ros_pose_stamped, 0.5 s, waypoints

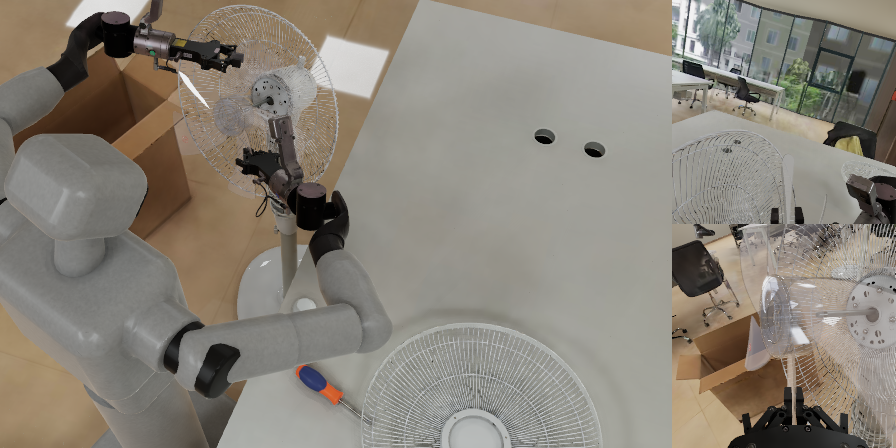R 501 136 169, 30 91 -28, 89 -37 -25, 2. L 576 213 343, 44 -90 -9, -85 -44 28, 16. Camera -286 -682 1505, 46 34 -82, 59 -80 0
right_pose: {position: {x: 0.5010, y: 0.1360, z: 0.1690}, orientation: {x: -0.704, y: -0.378, z: -0.436, w: 0.414}}
right_gripper: {position: 0.0025}
left_pose: {position: {x: 0.5764, y: 0.2132, z: 0.3429}, orientation: {x: 0.676, y: -0.297, z: 0.514, w: 0.436}}
left_gripper: {position: 0.0162}

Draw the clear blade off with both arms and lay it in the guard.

right_pose: {position: {x: 0.5010, y: 0.1361, z: 0.1689}, orientation: {x: -0.704, y: -0.378, z: -0.437, w: 0.414}}
right_gripper: {position: 0.0002}
left_pose: {position: {x: 0.5635, y: 0.2402, z: 0.3452}, orientation: {x: 0.676, y: -0.297, z: 0.514, w: 0.437}}
left_gripper: {position: 0.0180}
